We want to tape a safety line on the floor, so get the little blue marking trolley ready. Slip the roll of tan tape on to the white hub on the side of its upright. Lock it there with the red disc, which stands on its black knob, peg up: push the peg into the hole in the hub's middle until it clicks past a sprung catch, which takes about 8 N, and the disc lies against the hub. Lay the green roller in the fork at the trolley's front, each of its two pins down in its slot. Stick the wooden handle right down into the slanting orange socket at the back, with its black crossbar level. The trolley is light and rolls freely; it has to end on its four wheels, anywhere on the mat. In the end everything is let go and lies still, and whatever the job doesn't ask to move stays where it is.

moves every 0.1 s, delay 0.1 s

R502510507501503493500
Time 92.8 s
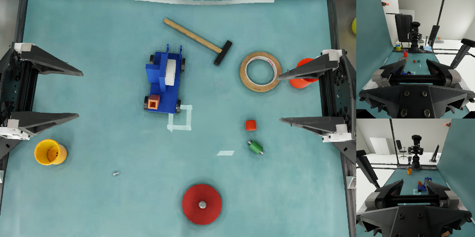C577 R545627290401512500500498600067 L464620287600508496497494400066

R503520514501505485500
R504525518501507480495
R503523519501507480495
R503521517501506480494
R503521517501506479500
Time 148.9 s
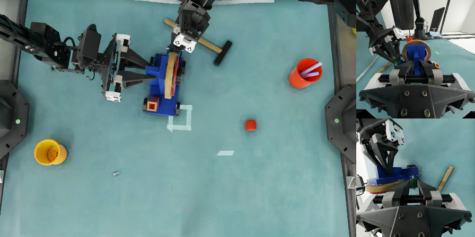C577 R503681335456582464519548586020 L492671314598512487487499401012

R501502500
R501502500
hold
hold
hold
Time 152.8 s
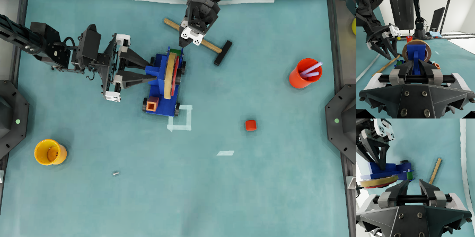C577 R510679341461588474528538588032 L492671314598512487487499401012

R508490507521510498500
R509493506521510498500
R505492505514506500500
R503492505513505503500
R503491507513506505500
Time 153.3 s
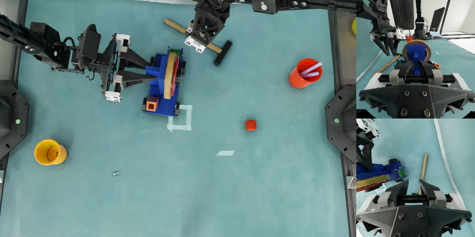C577 R515679344465594501541515590032 L492671314598512487487499401012

R503491507513506505500
R500490505509503504500
R500490505509503506505
R500490506510505508505
R500489506511506510500
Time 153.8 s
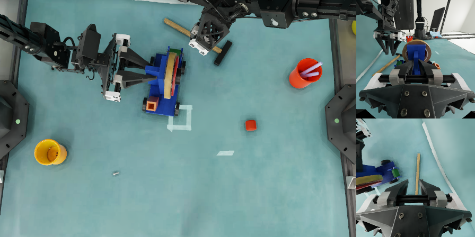C577 R518680347462591518549503587035 L492671314598512487487499401012

R500490504509504509500
R497489502506501506500
R497491501504500504500
R496491500502500503500
R495491499501500503500
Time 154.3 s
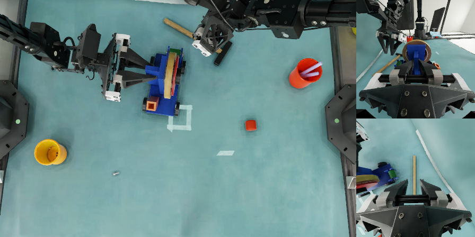C577 R519680349457586528553499585036 L492671314598512487487499401012

R496491499
R496491500
R496493500
R497495500
R498497499
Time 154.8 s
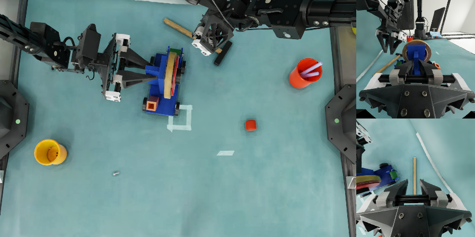C577 R518678348456585528553499585036 L492671314598512487487499401012

R498498500
hold
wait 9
R501515502
R502530505
R504542505500501498500
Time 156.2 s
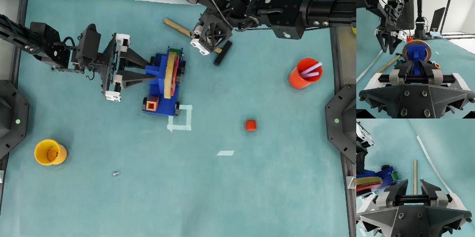C577 R517678349454584529553500585036 L492671315598512487487499401012

R507545503499501497500
R508542501499501497500
R509531501499501497500
R509520501499500497500
R509513500499500497500
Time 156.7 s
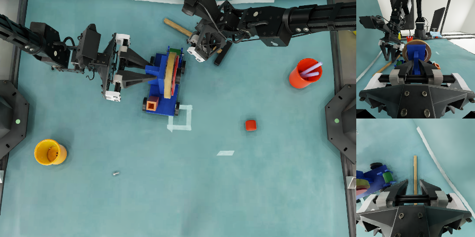C577 R516689350453583530553500585036 L492671315598512487487499401012

R509512500498500497500
R510513500498501496500
R510513500498501496500
R508509500499501497464
R505505500499500499464
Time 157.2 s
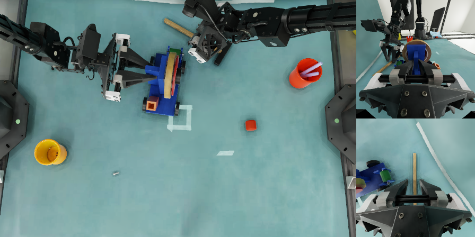C577 R517692350455584529553499585029 L492671315598512487487499401012

R503503500500500499479
R501502500500500499492
R501502500500500499492
R501502499500500500492
R493478497498501500492
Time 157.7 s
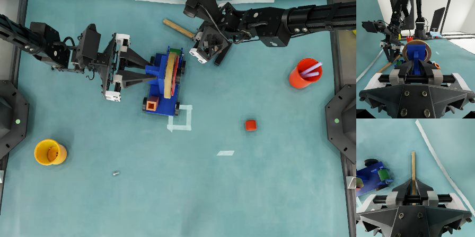C577 R518692350455584529554499584010 L492671315598512487487499401012

R485455495497501501492
R480439486493506503492
R476430478490510505492
R476432471487512505492
R477433470487513504492
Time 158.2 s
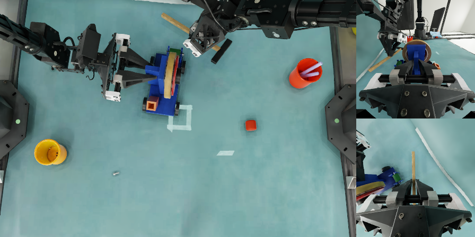C577 R515678345460589523562508578010 L492671315598512487487499401012

R479433470487513504492
R480432470486513503492
R480432468486512502492
R481433466486512501492
R482435464486512501492
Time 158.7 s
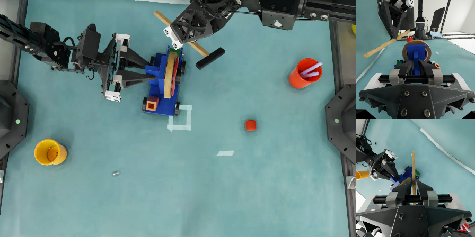C577 R508655331465593510579523557010 L492671315598512487487499401012

R483438462485511500492
R483445461485511498492
R483454461485510497492
R483464460485510496492
R483470459485510495492
